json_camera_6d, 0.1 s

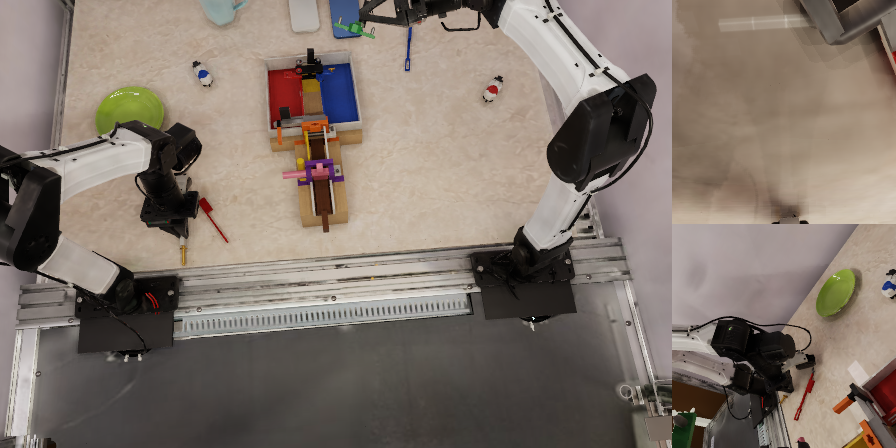R 51 -339 721, -96 15 22, 16 -34 93, 13. L -316 18 927, 2 64 77, 100 -6 2, 8. Camera 912, 0 -28 -96
{"right": {"position": [0.051, -0.339, 0.721], "rotation": [-0.216, -0.928, -0.305, 0.157, -0.341, 0.927], "gripper": 0.013}, "left": {"position": [-0.316, 0.018, 0.927], "rotation": [-0.061, -0.764, 0.642, 0.998, -0.063, 0.021], "gripper": 0.008}}

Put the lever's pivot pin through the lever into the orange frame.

{"right": {"position": [0.032, -0.336, 0.747], "rotation": [-0.261, -0.857, -0.443, 0.143, -0.489, 0.861], "gripper": 0.000}, "left": {"position": [-0.315, 0.009, 0.898], "rotation": [-0.024, -0.767, 0.642, 0.999, -0.034, -0.003], "gripper": 0.000}}
